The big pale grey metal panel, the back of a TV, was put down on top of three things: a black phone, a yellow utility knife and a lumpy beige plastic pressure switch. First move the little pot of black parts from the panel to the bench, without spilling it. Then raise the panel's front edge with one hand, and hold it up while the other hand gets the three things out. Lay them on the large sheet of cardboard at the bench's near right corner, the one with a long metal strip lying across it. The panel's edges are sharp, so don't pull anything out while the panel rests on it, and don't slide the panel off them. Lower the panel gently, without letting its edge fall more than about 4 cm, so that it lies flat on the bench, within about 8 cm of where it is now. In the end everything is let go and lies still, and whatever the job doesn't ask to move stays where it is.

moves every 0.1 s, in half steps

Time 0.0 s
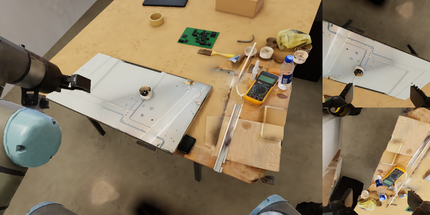C553 R600610335508588547401502512088 L420615358504589545401498512088

R480510511 L490512506503504506500
R457518521499498502500 L481522512507508511500
R418538540499494502500 L462544522513516521500
R398548552499492502500 L452556530519520527500
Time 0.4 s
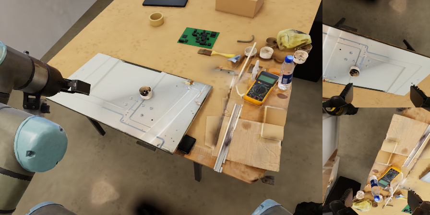C553 R594613338507588546401502511088 L417618359501588548402492516088

R375560563499490502500 L440568535522522534500
R374558565498492503500 L441568537521522535500
R369560565498492503500 L439570536521524535500
R369560565498492503500 L439572536521524535500
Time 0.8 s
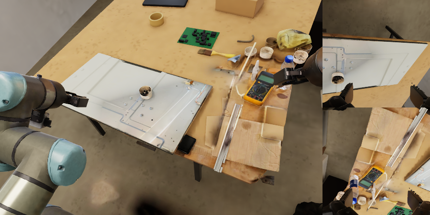C553 R571624350503589546400500505088 L407631366490579560409468527088

R369562565498490503500 L439572536521524535500
R371562566496490502500 L439570536521524535500
R372560564496492502500 L440570535521524535500
R371558566499492502500 L440572535521524535500
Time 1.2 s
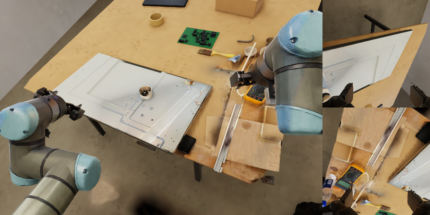C553 R545636363498590544400498499088 L394645373484565574426443534088

R369558565499492502500 L442572536521524535500
R369558565499490502500 L441572537521524535500
R369558565498492503500 L440572535521524535500
R371558566498492503500 L442574536521524535500
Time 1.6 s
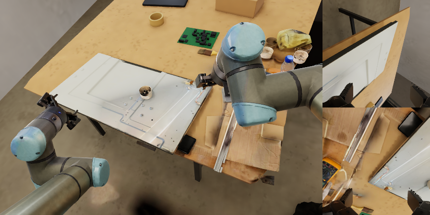C553 R521647374494590543400497493088 L384657380483550585446423535088

R371558566498492503500 L442574536521524535500
R370558568498490503500 L442574536521524535500
R370558568498492503500 L443574534521524535500
R371560566499492502500 L446574533521524535500
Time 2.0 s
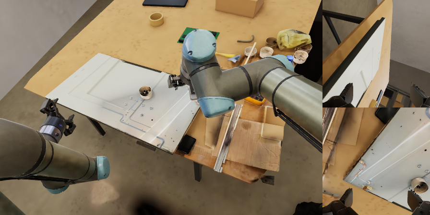C553 R501656385490591541401495488088 L375668386486537592466411531088

R369560565499492502500 L452582530521524535500
R369560565499490502500 L460586525521524535500
R371560566498492503500 L471590518519524534500
R371562566498492503500 L479590513519524534500
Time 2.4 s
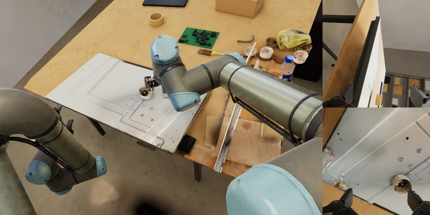C553 R475668398487591540402493483088 L367685391496520598494402520088

R381570565498492503500 L489574507516520528500
R385578565498490503500 L495558504513514521500
R421574551499492502500 L500528500507506509500
R450564538 L500514500
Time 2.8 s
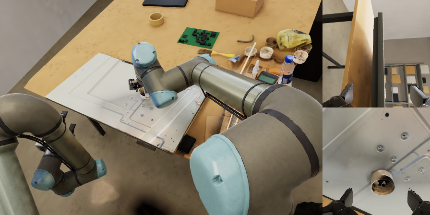C553 R457681408483591538403492478088 L366694391501513599507401513088

R483536518
R492516509
hold
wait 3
R493512508
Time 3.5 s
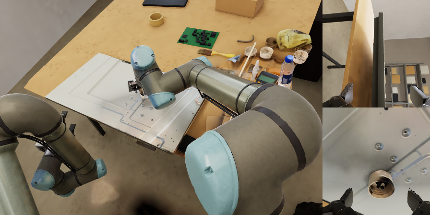C553 R455684410483591538403492478088 L366694391501513599507401513088

R488524516
R483544525
R483554529
R484560528
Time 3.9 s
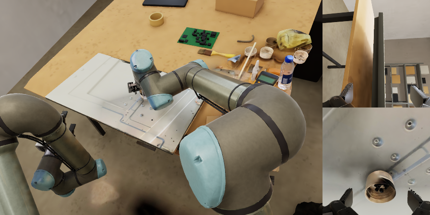C553 R453692415483591538403492478088 L366694391501513599507401513088

R486556524
R492540514
R494526510
R498510503499500502460
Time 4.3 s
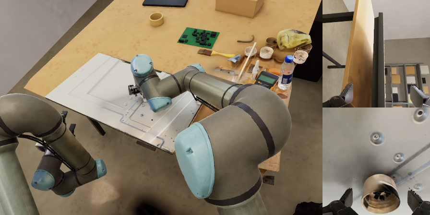C553 R451699417483591538403492478087 L366694391501513599507401513088

R499504502499500502460
R500500500499500502460
R501498498500500500460
R501498498500500500460
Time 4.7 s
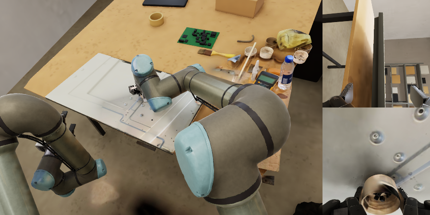C553 R451699418483591538403491478058 L366694391501513599507401513088

R501500498500500500460
R500480500501500498460
R500460500
R519434518504500498490
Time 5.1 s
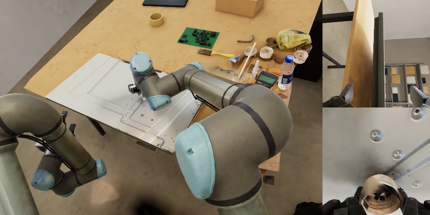C553 R451695418484591538403492478058 L366694391501513599507401513088

R539426537
R568450565506500497490
R581480580506500497490
R593502591506498497490
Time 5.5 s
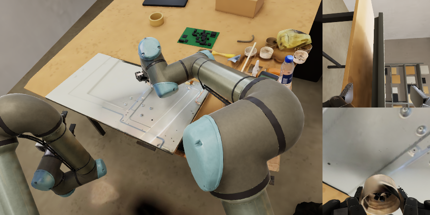C553 R463688429485590542403494477058 L366694391501513599507401513088

R594506592505500499490
R593506591505500499490
R592508589506500497490
R593508591505498496490
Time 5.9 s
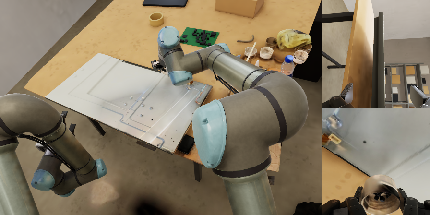C553 R480689446486588545403497477058 L366694391501513599507401513088

R594508590505500496490
R592510589504500498490
R590514588505500499490
R574532571
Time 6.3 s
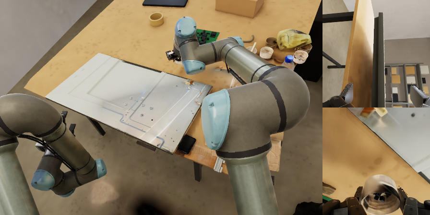C553 R496691462488587548403499477058 L366694391501513599507401513088

R558548555504500498490
R531566530
R520572521
R508568507
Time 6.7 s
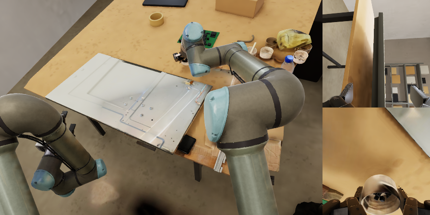C553 R502702468489586549403500477058 L366694391501513599507401513088

R505560503
R501542498
R499530497
R499514497497500501522
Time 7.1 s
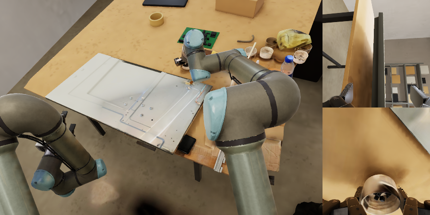C553 R502709468489586549403500477058 L366694391501513599507401513088

R501506498497500501522
R501502498499500502522
R501500498500500500516
R500500500
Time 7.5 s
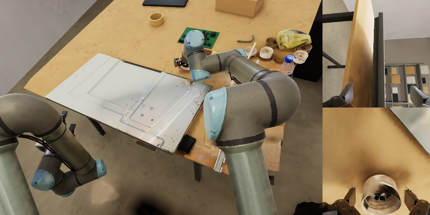C553 R502710468488587548403500477079 L366694391501513599507401513088

hold
hold
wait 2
R500478493502498501500
R501454487
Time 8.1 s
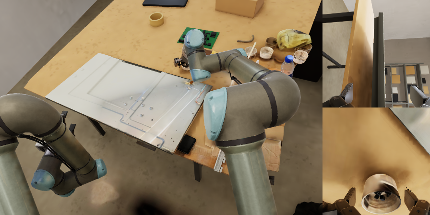C553 R502708467488587548403500476079 L366694391501513599507401513088

R503406471503494502500
R504378461505494503500
R495378425508492502500
R485396399508492502500
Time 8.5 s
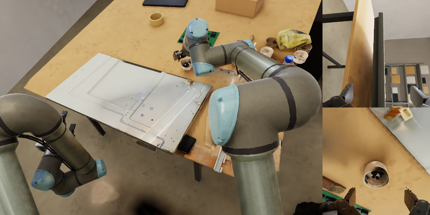C553 R502689458485585551404500473079 L366694391501513599507401513088

R470430369508492502508
R464452360507492504508
R457472352507492504507
R459472353507492504500
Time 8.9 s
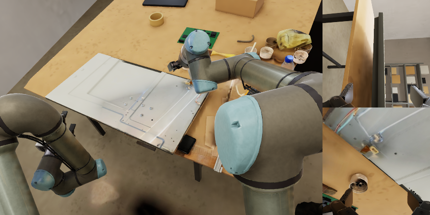C553 R496681433481582553405499468087 L366694391501513599507401513088

R458474355508492502500
R459474356508492502500
R459474353508492502500 L499502513500500500476
R460476351507492504500 L499504530500500500476
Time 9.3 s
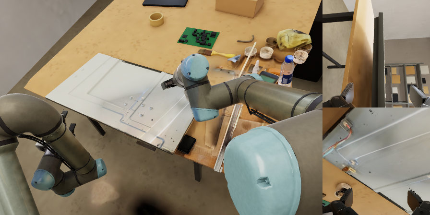C553 R488677406477580556407499463087 L366694393501513599507401513078

R459476353507492504500 L498506547500500500478
R460476354508492502500 L499508553500500500495
R459474353508492502500 L497508556
R459474353508492502500 L498508555
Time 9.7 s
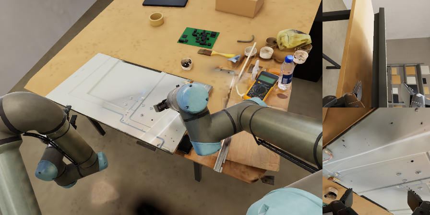C553 R481673380473577558409499458087 L365695402501513599507401513064

R459474353507492504500 L499506546
R459476353505492503500 L500504535
R460476351505492503500 L499502518500500500460
R459476353508492502500 L499500509500500500460
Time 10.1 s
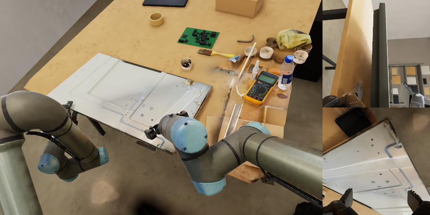C553 R473669353468574559412499453087 L365696408501513599507401513054

R461476357508492502500 L500500500500500500460
R462478359508492502500 L500500500500500500460
R471482388505494503500 L500498500500500500471
R479488413503494502500 L500496500500500500477
